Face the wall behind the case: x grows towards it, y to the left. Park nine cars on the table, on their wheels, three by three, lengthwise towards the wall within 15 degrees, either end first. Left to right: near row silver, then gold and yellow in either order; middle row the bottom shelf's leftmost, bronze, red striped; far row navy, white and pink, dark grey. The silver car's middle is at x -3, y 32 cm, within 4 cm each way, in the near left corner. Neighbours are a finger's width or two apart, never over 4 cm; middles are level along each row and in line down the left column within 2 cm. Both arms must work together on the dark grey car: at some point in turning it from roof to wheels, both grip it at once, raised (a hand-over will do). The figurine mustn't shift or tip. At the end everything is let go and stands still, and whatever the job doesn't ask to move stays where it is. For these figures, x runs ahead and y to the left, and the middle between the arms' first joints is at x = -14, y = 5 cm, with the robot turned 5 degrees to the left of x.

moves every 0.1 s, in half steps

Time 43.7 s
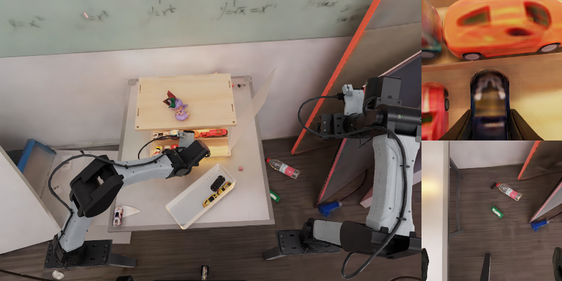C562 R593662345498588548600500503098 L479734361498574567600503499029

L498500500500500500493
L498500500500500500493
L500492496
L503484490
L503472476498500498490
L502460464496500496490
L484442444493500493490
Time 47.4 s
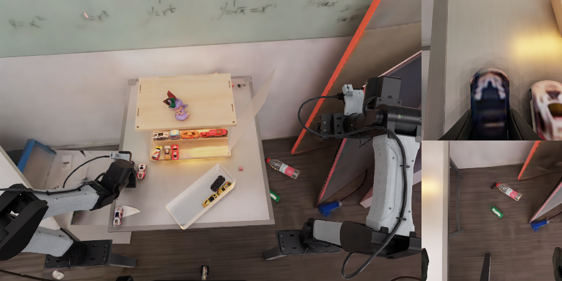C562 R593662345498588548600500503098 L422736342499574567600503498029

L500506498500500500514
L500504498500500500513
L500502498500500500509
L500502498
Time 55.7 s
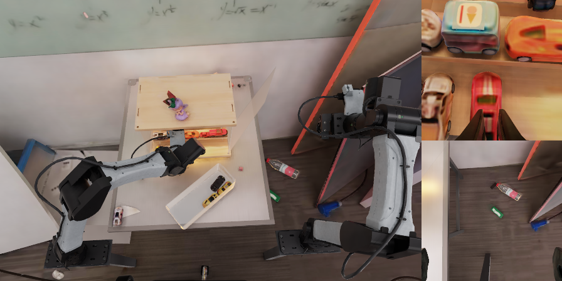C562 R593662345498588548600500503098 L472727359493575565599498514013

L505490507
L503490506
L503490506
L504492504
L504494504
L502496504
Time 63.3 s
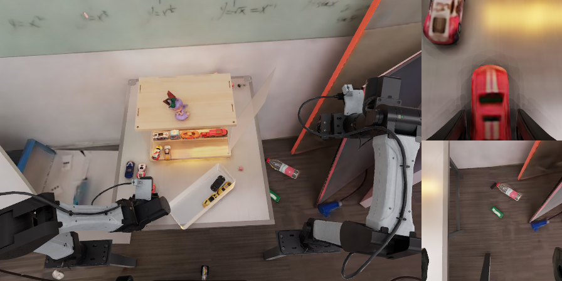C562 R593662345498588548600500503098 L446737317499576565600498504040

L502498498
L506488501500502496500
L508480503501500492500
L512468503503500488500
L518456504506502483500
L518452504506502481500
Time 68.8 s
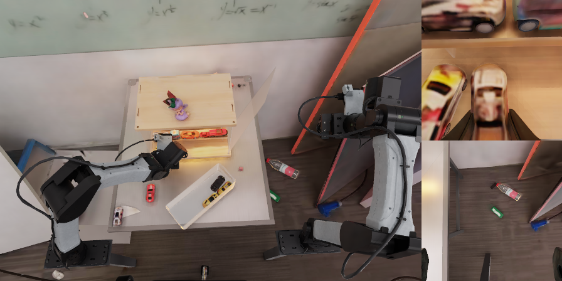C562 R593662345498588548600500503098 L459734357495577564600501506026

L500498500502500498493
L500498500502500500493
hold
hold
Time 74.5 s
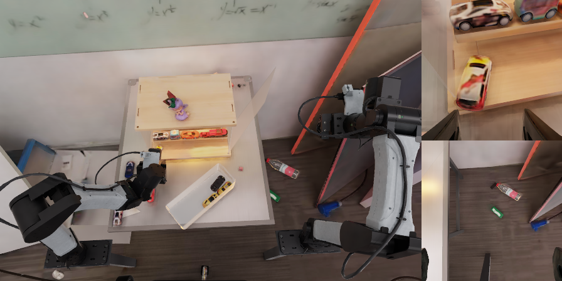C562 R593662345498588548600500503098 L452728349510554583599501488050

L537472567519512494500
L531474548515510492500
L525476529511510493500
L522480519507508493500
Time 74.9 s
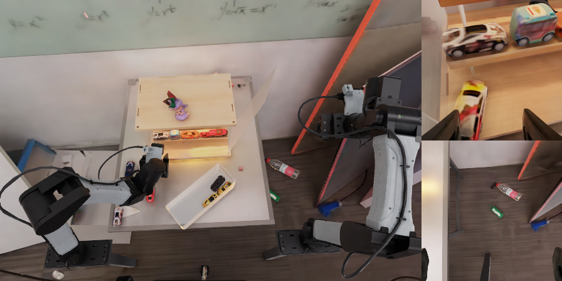C562 R593662345498588548600500503098 L454727355511550586599502487050

L520482514505508493500
L520484514505508493500
L520484514503506492500
L517486512503506494500
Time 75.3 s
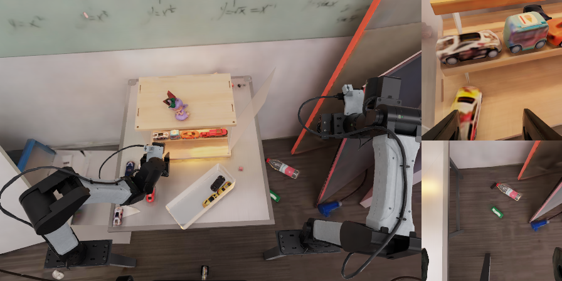C562 R593662345498588548600500503098 L455726355513549586599501485050

L509492507
L504498502
hold
hold
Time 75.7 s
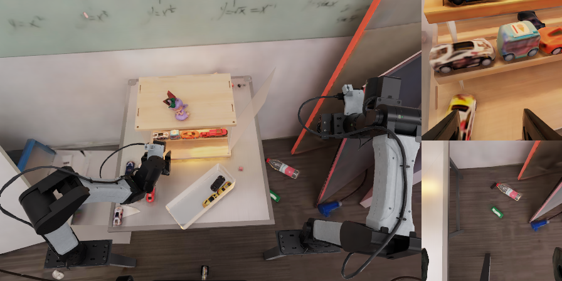C562 R593662345498588548600500503098 L457724356516548587599499483050

hold
hold
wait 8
L498502500500498500518
L498502500500498500518
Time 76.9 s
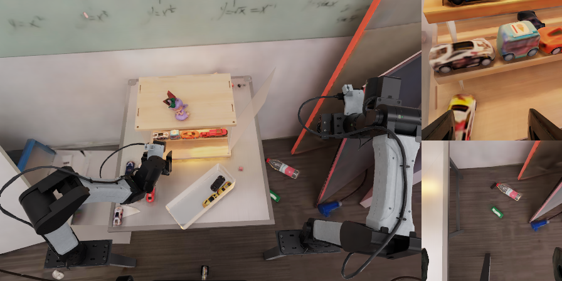C562 R593662345498588548600500503098 L457725356516548586599499483063

L496514498498498504510
L494526497495498505500
L493538495493498507500
L493544495493500509500
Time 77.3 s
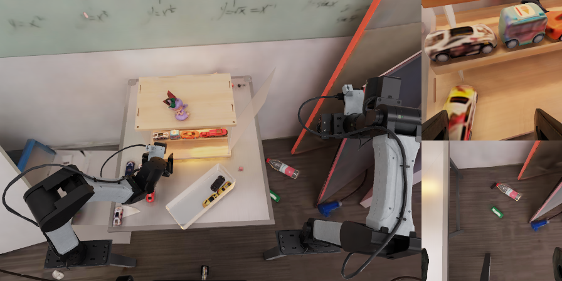C562 R593662345498588548600500503098 L456728356514550586599501483068

L491544493493500509500
L489552489489500511500
L487552486486502513500
L488552482484502512500
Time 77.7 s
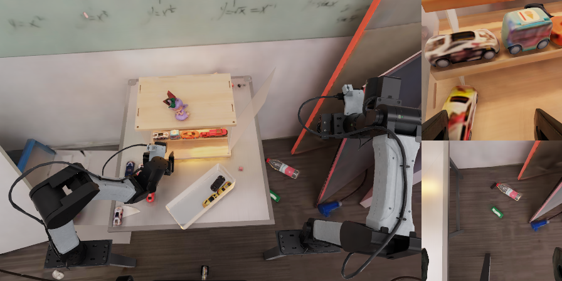C562 R593662345498588548600500503098 L456728358512547587599502485068

L486552478484504512500
L486552478484504512500
L487552476484504512460
L487552476482504512460
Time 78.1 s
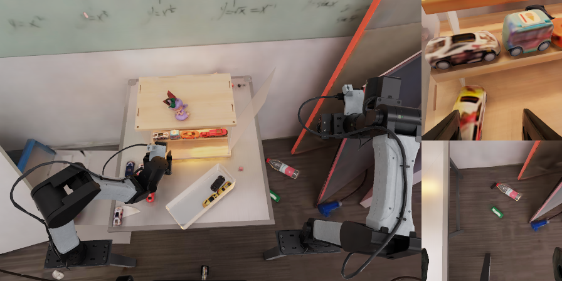C562 R593662345498588548600500503098 L456728358511546588599502486049

L487550476483504510465
L487550474483504510486
L487548476483504510493
L487548476483504510500
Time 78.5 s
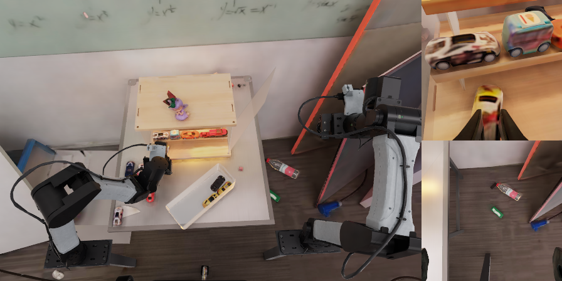C562 R593662345498588548600500503098 L457728359511546588599502486015

L487548474482504512500
L487548476482504512500
L489538477485504508500
L490526479487504507500
L494508481490506503500
L496492483494506499500
L498480484496506498500
L499468488499504494500
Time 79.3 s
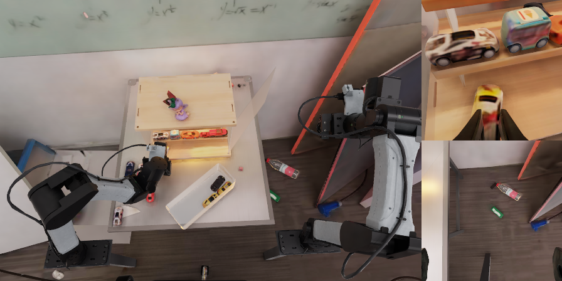C562 R593662345498588548600500503098 L456728357513548587599502484015

L501470492
L500472496503500494500
L502472500505500495500
L502472500505500493500
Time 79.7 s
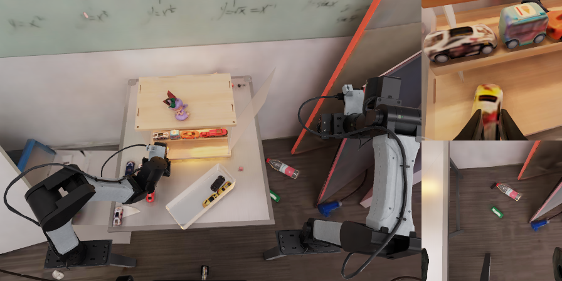C562 R593662345498588548600500503098 L456728356514550586599502483015

L502472500505500493500
L502472500505500493500
L502472502505500493500
L504472504507498493500
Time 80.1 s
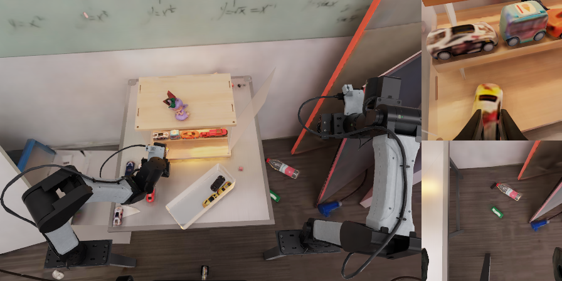C562 R593662345498588548600500503098 L456728356514551585598501483015

L505474507507498493500
L503482506507498495500
L503488506
L503490506
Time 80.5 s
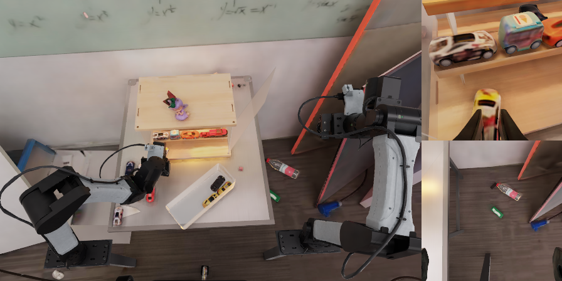C562 R593662345498588548600500503098 L456726356515549586599499483015

L502492504
L502494504
L500496502
hold
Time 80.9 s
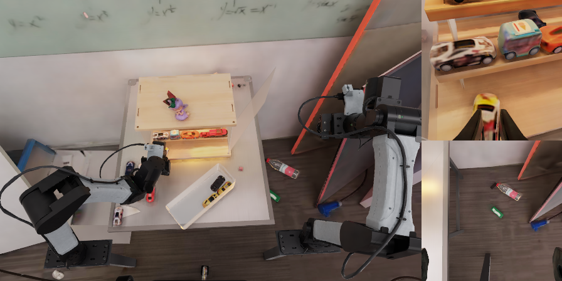C562 R593662345498588548600500503098 L457725356515547587599499483015

hold
hold
hold
L502502500498500502540
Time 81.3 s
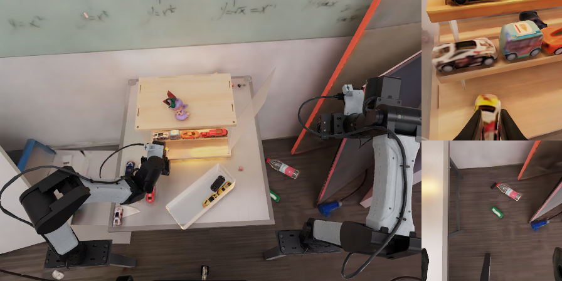C562 R593662345498588548600500503098 L456725357515547587599499484015

L502502500498500502540
L500512498498500504522
L498524498495500505500
L496536496493500509500
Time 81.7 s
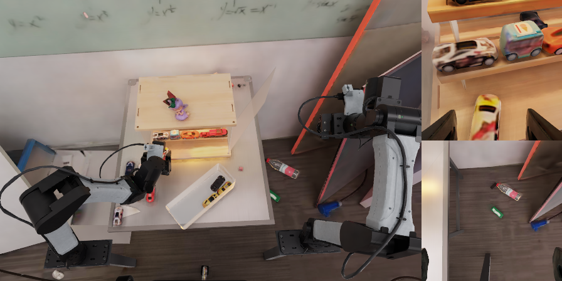C562 R593662345498588548600500503098 L456725357515547587599499484055

L495550495491500511500
L493556493488500513500
L493554495488500513500
L495538495491500509500
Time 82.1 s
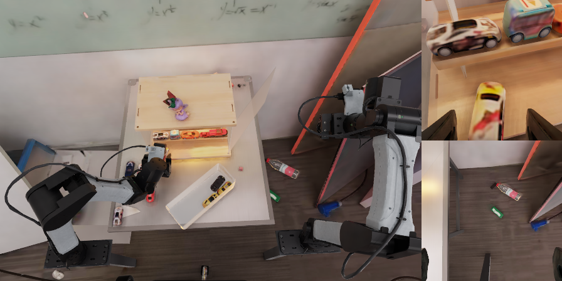C562 R593662345498588548600500503098 L455730356513551585599502484055

L496528498493502507500
L498522498495502505500
L500522498495502505500
L500520498495502505500
L500522498495502505500
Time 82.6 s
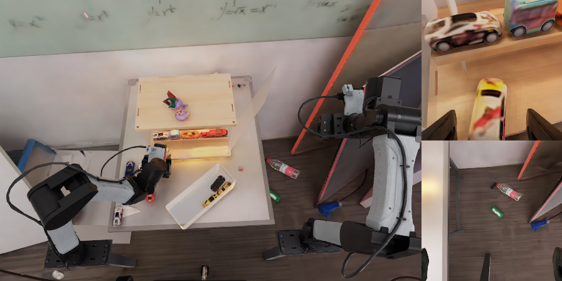C562 R593662345498588548600500503098 L455731356512551585599503484055

L500518498
L502510498
L502504500
hold
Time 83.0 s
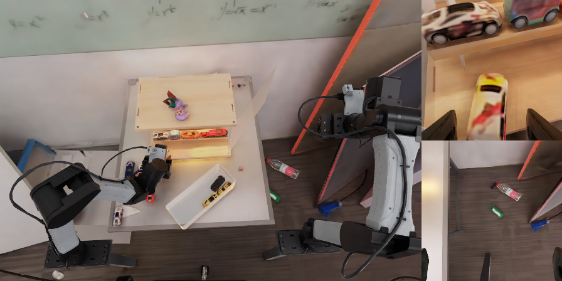C562 R593662345498588548600500503098 L455733356512552584599504484055

hold
hold
L500502498498500500462
L500502498498500500462
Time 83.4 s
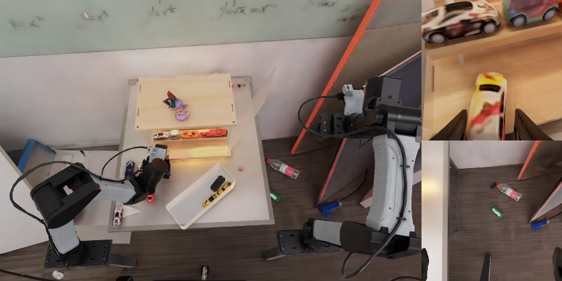C562 R593662345498588548600500503098 L455733356512553584598505483032

L500502500500500500481
L500500500500500498493
L500500500500500498492
L500500498500500498492
L502492496
L503484492
L501480476
L496476463500498500490
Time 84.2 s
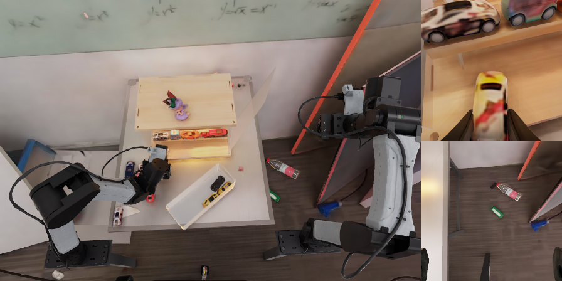C562 R593662345498588548600500503098 L456733354512554584598505483026

L481468441500496500490
L462460429504492498490
L429458415504484496490
L408460407504478496490
